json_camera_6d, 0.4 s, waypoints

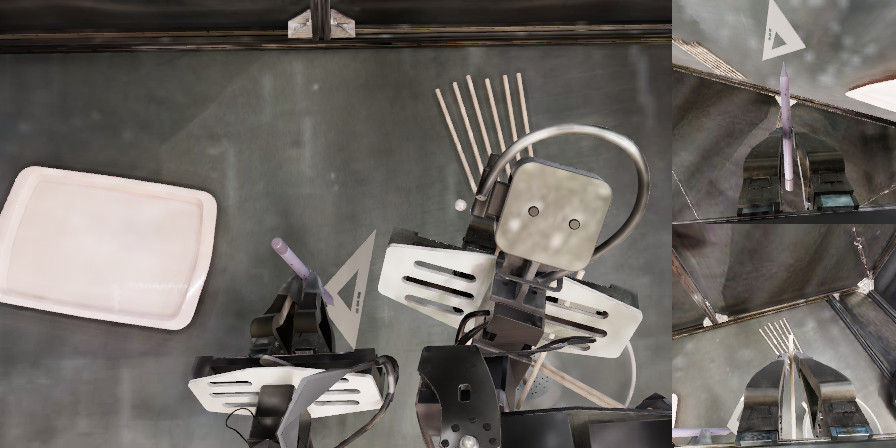R 128 -14 496, 25 -63 74, 96 26 -10, 3. L -26 53 607, 13 -68 72, -95 12 28, 8. Camera 703, 0 -29 -96
{"right": {"position": [0.128, -0.014, 0.496], "rotation": [0.129, -0.732, -0.669, 0.959, 0.264, -0.105], "gripper": 0.003}, "left": {"position": [-0.026, 0.053, 0.607], "rotation": [0.279, 0.726, 0.629, -0.952, 0.122, 0.281], "gripper": 0.008}}

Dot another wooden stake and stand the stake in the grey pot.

{"right": {"position": [0.180, 0.014, 0.458], "rotation": [0.085, -0.547, -0.833, 0.947, 0.303, -0.103], "gripper": 0.000}, "left": {"position": [-0.026, 0.053, 0.607], "rotation": [0.280, 0.726, 0.629, -0.952, 0.123, 0.281], "gripper": 0.000}}
